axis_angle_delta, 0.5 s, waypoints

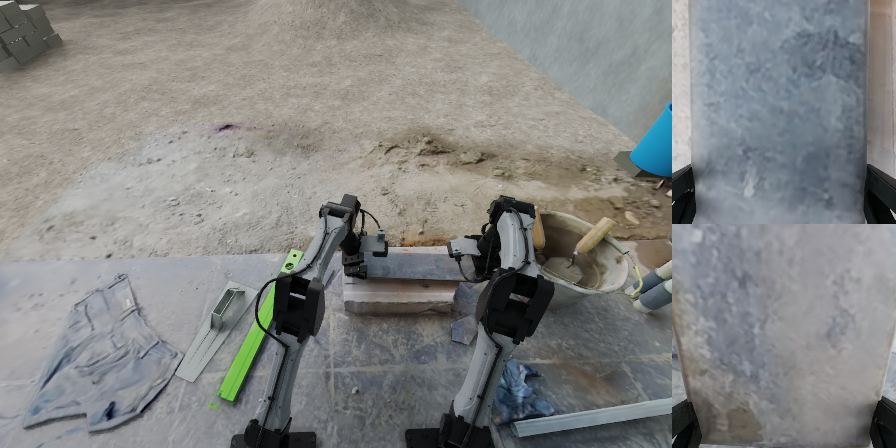R 420 -365 118, 2 8 -100, 100 -7 1, 92. L 447 -38 115, -2 -42 -91, -100 9 -2, 92. Camera -46 44 868, 66 0 -75, -2 -100 -2

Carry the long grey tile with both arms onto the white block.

right position: 0.2 -0.4 -2.4; rotation: 0.72 0.63 0.30 2.0; gripper: 5.1
left position: -0.1 -0.2 -2.5; rotation: 0.37 0.84 0.41 2.7; gripper: 5.1
